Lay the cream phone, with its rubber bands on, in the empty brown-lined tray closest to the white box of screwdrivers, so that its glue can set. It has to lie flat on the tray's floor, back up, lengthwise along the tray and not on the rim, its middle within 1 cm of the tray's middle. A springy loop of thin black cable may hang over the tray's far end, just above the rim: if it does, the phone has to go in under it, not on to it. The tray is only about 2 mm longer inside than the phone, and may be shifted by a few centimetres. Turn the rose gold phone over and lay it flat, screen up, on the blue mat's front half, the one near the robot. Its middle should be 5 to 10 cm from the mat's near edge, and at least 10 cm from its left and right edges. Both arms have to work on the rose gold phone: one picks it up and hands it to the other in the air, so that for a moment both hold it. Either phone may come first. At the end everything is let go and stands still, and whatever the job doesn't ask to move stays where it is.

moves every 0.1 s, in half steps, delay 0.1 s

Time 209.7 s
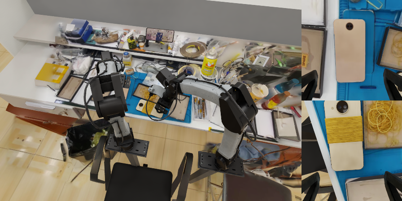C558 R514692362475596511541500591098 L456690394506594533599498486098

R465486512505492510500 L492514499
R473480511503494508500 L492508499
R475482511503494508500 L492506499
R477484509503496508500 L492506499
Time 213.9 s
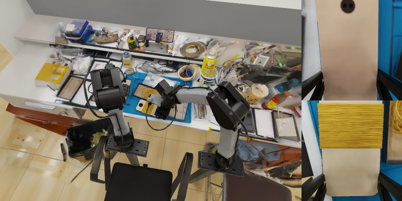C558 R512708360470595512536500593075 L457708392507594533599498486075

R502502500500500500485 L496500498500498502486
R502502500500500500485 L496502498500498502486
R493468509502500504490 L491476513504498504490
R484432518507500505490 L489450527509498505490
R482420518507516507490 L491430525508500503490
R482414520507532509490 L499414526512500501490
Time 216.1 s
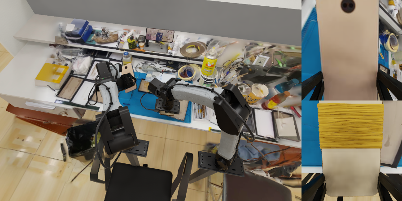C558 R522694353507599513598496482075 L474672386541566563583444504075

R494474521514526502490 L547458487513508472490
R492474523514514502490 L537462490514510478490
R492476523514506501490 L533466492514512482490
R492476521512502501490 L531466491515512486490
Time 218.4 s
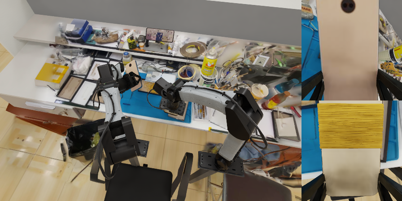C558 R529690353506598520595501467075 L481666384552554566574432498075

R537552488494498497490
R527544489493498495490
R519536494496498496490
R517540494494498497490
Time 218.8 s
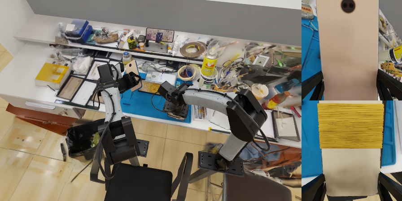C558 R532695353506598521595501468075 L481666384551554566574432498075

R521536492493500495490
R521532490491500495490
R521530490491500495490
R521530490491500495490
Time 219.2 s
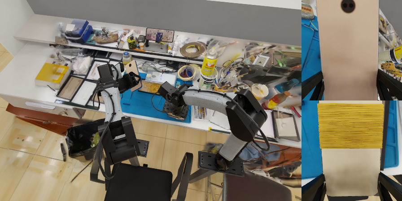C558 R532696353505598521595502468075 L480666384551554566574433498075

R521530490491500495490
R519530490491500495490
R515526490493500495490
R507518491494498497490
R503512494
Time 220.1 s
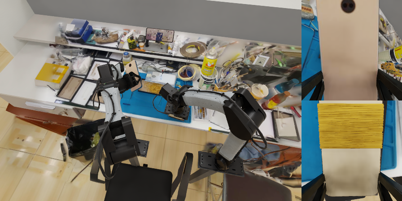C558 R535700352508598518595498468075 L480666384551555566574433498075

hold
R504502498
R506504497
R506506501
R505508508
R504506516
R506504517
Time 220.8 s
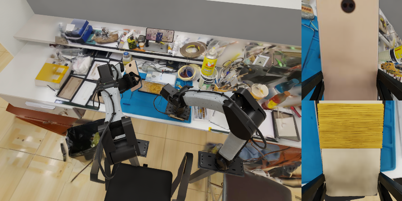C558 R536701352508598517595498468075 L480666384551555566574433498075

R507502525
R503498532
R500494534
R496492535
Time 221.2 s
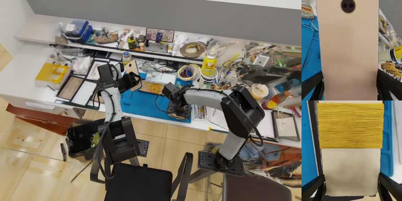C558 R539703355509598516595496468075 L480666384551555566574433498075

R493492533504500504490
R491492531505500506490
R491492529505500506490
R491492527504500504490
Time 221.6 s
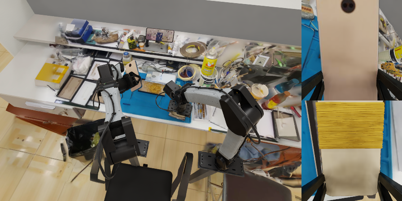C558 R540703357509598516595496468075 L480666384551555566574433498075

R489490527
R489490525504500504514
R489490525504500504506
R488488523505500506500
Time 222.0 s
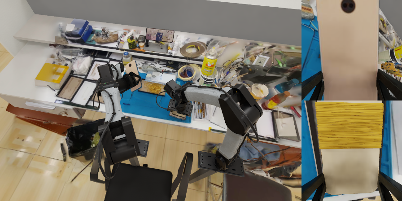C558 R540704358510598516595496468081 L480666384551555566574433498075

R488488521505500506500
R488490519
R486490518
R486490516
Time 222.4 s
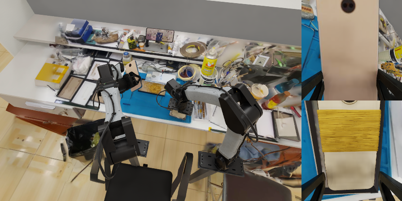C558 R541703359509598516594496467081 L480666384551555566574433498075

R486490516
R484490516
R487492511
R492496505
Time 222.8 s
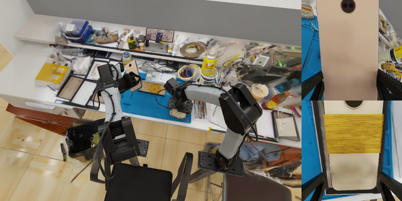C558 R540702361508598518595498468081 L480666384551555566574433498075

R496500500
hold
hold
hold
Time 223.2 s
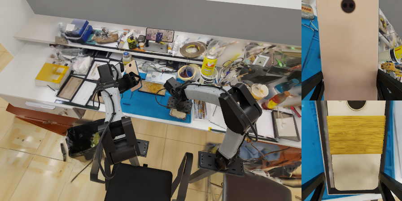C558 R539702361508598518595499468081 L480666384551555566574433498075

hold
R491466507504500502500 L508494497500502496490
R483434514507500505500 L515486492497506492490
R487416509512498523517 L527476485496510484490
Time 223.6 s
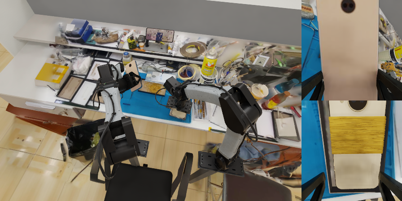C558 R538700362507598518595499468081 L481667384551555566574432499075

R492410501518498538517 L539460484497514476490
R505408487520496554508 L552442480501518470490
R515424470516494559500 L562430477500522464490
R516442460510490559500 L570422476502524460490
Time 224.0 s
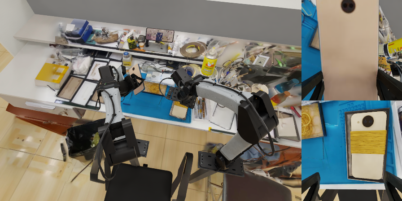C558 R537685366486594531592524468097 L486666379560554559566425501075

R508446459509486561500 L572422476502524458490
R504446459509486563500 L575426472499524456490
R500446460509484565500 L575432468497524456490
R496446460509482567500 L577442464493524454490
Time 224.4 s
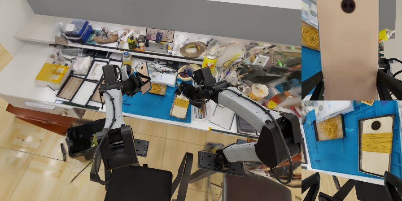C558 R542674365457581540579555473097 L496658375575541552550414496075

R492446463509482567500 L578460457485526453490
R490446465509482569500 L578474454477526452490
R490444465508482572500 L575480452473524455490
R489442471506482572500 L573486450469524455490
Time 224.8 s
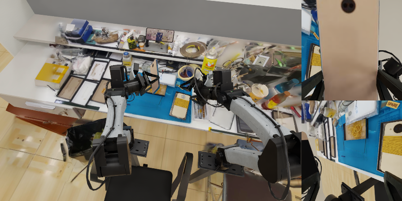C558 R544663366432556548556581485097 L508651370588523542531406487075

R487442475504482574500 L569492452465522457490
R482450486502480572500 L558500460460520464490
R483466490494480571500 L549506469459516470490
R481500496478482557500 L536508482465510478490
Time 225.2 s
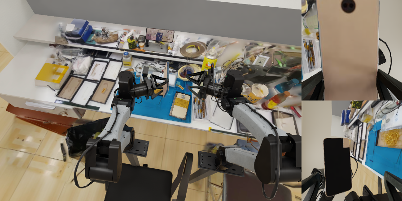C558 R544647370416515551524597510097 L520648363596505528509401487075

R482530500460484542500 L527510493470504485490
R487536495461488526500 L513514505475498493490
R491530489469492515500 L505506512483494496490
R492524481479494508500 L501502514492492497490
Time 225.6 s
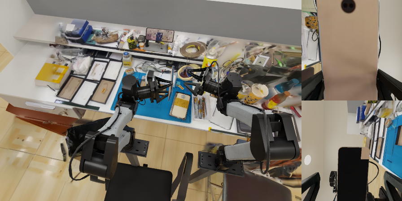C558 R542646373411499545502600505097 L524649359598501521501400500075

R494522481484496504500 L501500512498494498490
R494524483488496501500 L499502512498494500490
R494522483490496501500 L499504512498494500490
R497516486492498501500 L501502510
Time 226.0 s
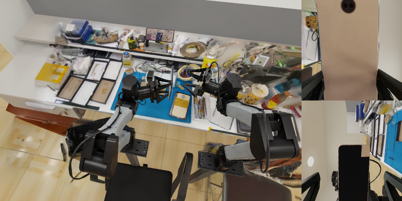C558 R542647372411500545500600501097 L524649360598501522500400501075

R497508490 L501502506
R499502494
R500496496
R500494496
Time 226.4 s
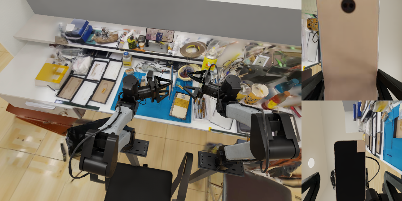C558 R542650371411501545500600497097 L524649361597501524500400502075

R500496498
hold
hold
hold
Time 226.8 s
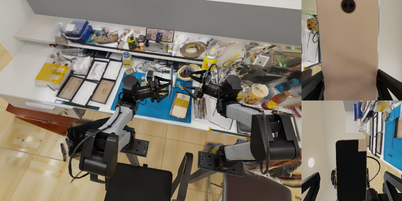C558 R542649371411501545500600498097 L524649361597501524500400502075

R477486511504498500500
R456472521508498501500
R443472530508500501500
R442472544506506501500
R455478547504508502500
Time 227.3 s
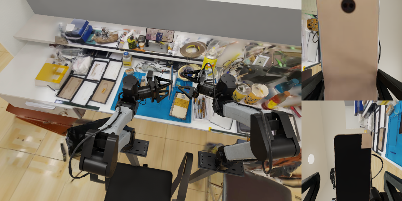C558 R533648371408501540500600499097 L524649361597501524500400502075

R467482546504510502500
R474484543504510502500
R474484539504508502500
R472482539506506503500
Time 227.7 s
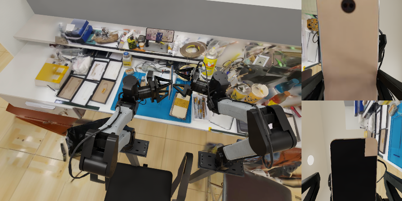C558 R528648374409501541500600498097 L524649361597501524500400502075

R472482537506506503500
R481496528500506502500
R492508519496506500500
R498504516
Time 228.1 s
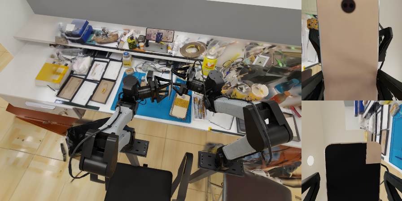C558 R524648376409501541500600498097 L524649361597501524500400502075

R498504516
R498504516
R498504514
R498502514
R498502514
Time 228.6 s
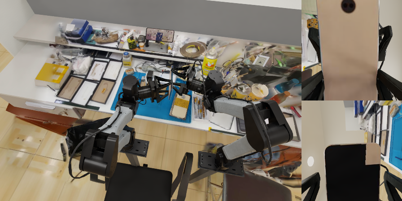C558 R524649376409501542500600498097 L524649361597501524500400502075

R497500512
R497494510
R499490506
R498486504
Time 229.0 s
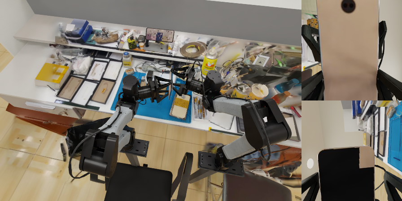C558 R524650377410502544500600496097 L524649361597501524500400502075

R498490502
R498494502
hold
hold
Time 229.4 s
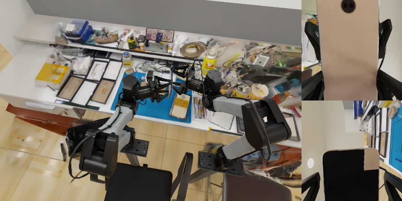C558 R524649378410501544500600497097 L524649361597501524500400502075

hold
hold
R500500500500500500462
R500500500500500500462
R500500500502500500482
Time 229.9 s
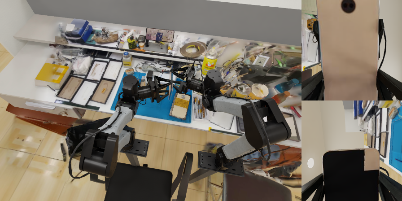C558 R524649378410501544500600497077 L524649361597501524500400502075

R500498500502500500485
R500498500500500500485
R500498498500500500485
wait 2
L500500500500500500524
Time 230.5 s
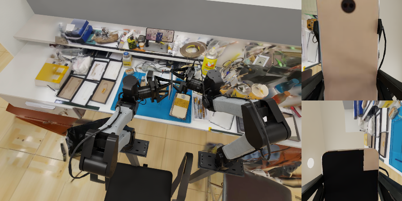C558 R524649378410501544500600497076 L524649361597501524500400502075

L500500500500500500524
L500500500500500500516
hold
hold
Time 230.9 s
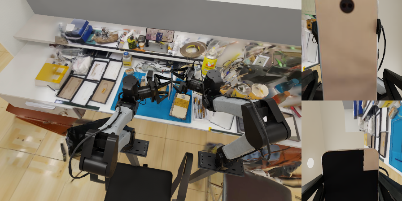C558 R524649378410501544500600497076 L524649361597501524500400501097

hold
L478500502
L454500507
R502512496507494491490 L419498515498486500500
R501526494512490485490 L397496517498478500500
R487538489523478471490 L376490523500470500500
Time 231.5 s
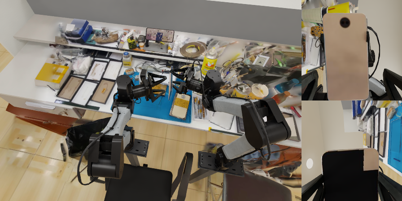C558 R524651377410504543503600497076 L512648365594500535500400500097

R470546485532468460490 L366492530498466500500
R458544486541462453490 L363488537494466499500
R448534485553456452490 L364480543496466498500
R442528484559452453490 L360470549500464500500
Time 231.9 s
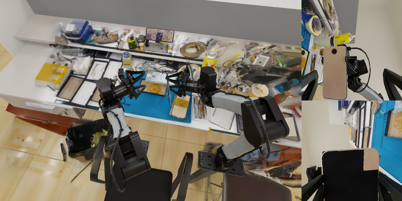C558 R520660376408522532524597502076 L491647371583500556500400501097

R442530488560450455490 L359466551502462502500
R445532492560450455490 L357466553504460502500
R445536498557452454490 L353464558504456504500
R446536500557454454490 L357470557500456498500
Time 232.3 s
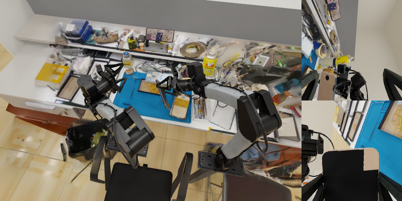C558 R510668372412546513547583530076 L465644382566500575500400500097

R446538504558454456490 L359468559500454498500
R446544506553456454490 L383472549500460498500
R448548506549456454490 L404476538500468500500
R450552505547458453490 L438482523500478500500
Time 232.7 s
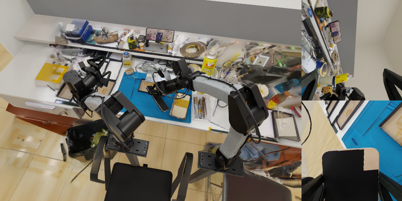C558 R502673370423563507555562556076 L449641389552500585499400501097

R452552507545458453490 L459486514500486500500
R455554509545458451490 L473490507500490500500
R455556511543458451490 L477490507500492500500
R459558510543460449490 L479490506500494500500
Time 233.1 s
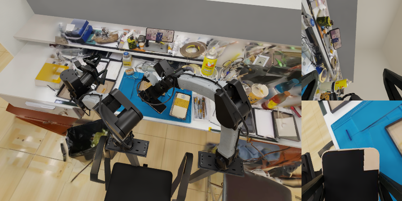C558 R493681368441580505553534578076 L445640391547500588499400501097

R461562512541460449490 L478490504
R465564514539462450490 L484492504
R469566515539464450490 L490496501
R477570514528476465490 L496498500
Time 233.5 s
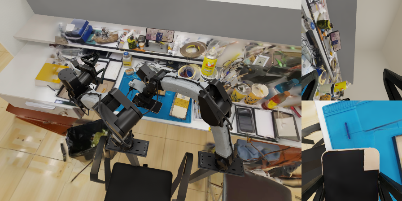C558 R485689367462592511539505592076 L443639391546500589499400501097

R483572514518486478490
R496566517509494489490
R501562514503498494490
R503560508
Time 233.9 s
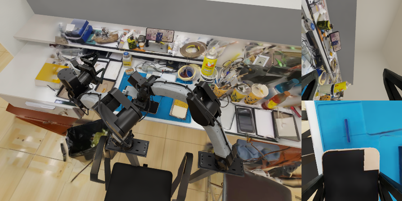C558 R481698369469593518531492595076 L443639391545500589499400501097

R508568499495500492490
R513566495493500491490
R517556490493500491490
R517544490493500493490
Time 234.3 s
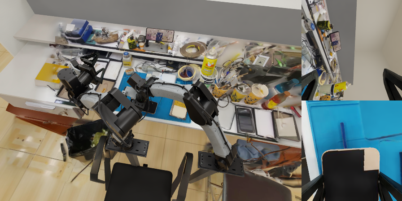C558 R480702370469593520531490595076 L443639391545500589499400501097

R515538490493500493490
R515536490493500493490
R515536490493500493490
R515534490495500492490
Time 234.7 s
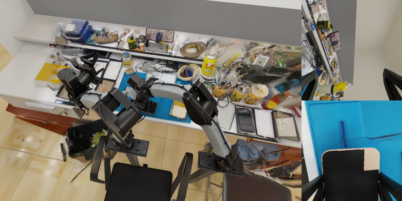C558 R480704370470593519531491595076 L443639391545500589498400501097

R512526495495500494490
R506512499
hold
hold
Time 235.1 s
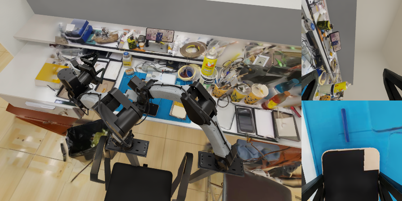C558 R482707369472595517531492595076 L443639391545500589499400501097

R501502506496502502490
R501502512492506503490
R499504514488508505490
R500506520487512505490
R501510524488512505490
R501512524490512505490
R502510520494510503490
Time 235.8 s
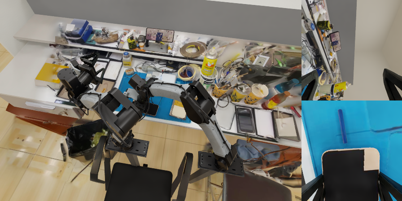C558 R481707370470595512533499594076 L443639391545500589499400501097

R502510516496508500490
R504508516498506500490
R503508514498506500490
R505508513500506498490
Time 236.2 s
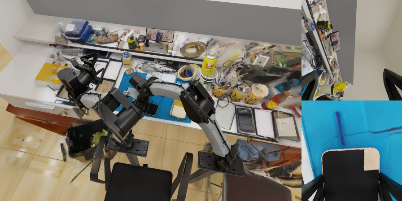C558 R481707371469594511534500594076 L443639391545500589499400501097

R503508514500506498490
R505508512500506498490
R507508509
R507508505
R507508505
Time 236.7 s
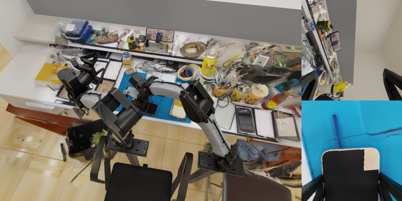C558 R481707372469594512535500593076 L443639391545500589499400501097

R506508503
R506508501
R506508499
R506508501
R506508499
R506508499
R506508499
R506506499
R506506499
R506506499
R506506501
R508508499
R510508499
R512510499
R514510499
R514510497
